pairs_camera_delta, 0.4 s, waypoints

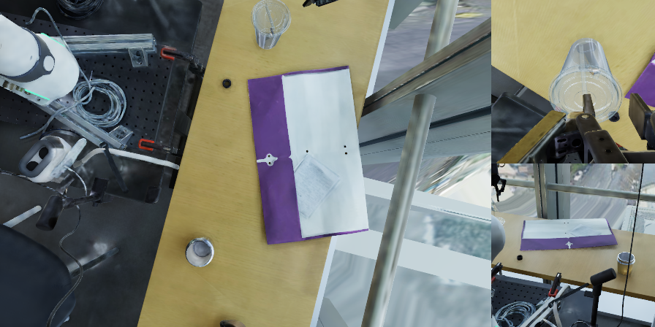R 131 -374 681, -32 11 94, 44 90 4, 36. Camera 867, 0 -4 -100

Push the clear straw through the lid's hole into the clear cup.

position x=-2 y=+0 z=+0 rotation rx=+1.3 ry=+1.0 rz=-0.2 grip=-1
